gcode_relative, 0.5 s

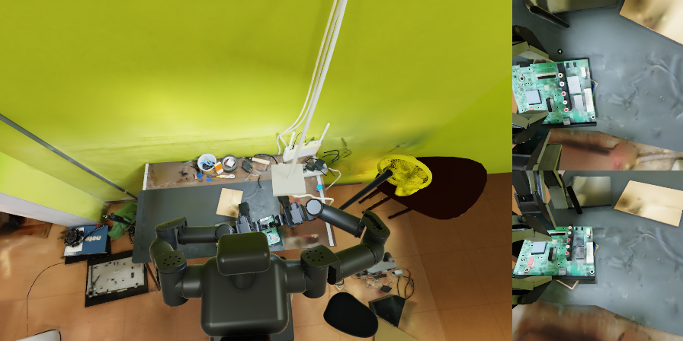R 243 -152 96, -7 40 -91, 19 -90 -40, 49. L 222 -63 83, 7 -33 -94, 19 -92 33, 70. Camera 13 -34 1352, 40 -2 -92, -5 -100 1

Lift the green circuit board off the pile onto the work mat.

T1 G91 G1 X-8.0 Y-4.1 Z-1.0 A0.6 B0.5 C1.0 S49.0
T2 G91 G1 X-9.2 Y-4.9 Z-1.7 A-0.1 B0.0 C0.7 S69.6
